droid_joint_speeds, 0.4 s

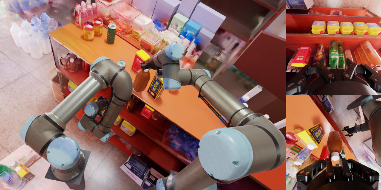R joints 110 -82 105 -142 -87 -6, 543 55 1043, 43 23 -87, -47 88 0, 29. L joints 65 -12 126 -254 -88 -1, 533 213 595, 71 -29 -64, 38 93 0, 87. Camera -169 152 1730, 59 -12 -79, 15 -95 26

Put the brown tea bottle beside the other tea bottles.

[-0.34, -0.68, 0.62, 0.08, 0.16, -0.25, 1.00, 0.00, 0.00, 0.00, 0.00, 0.00, 0.00, 0.00]
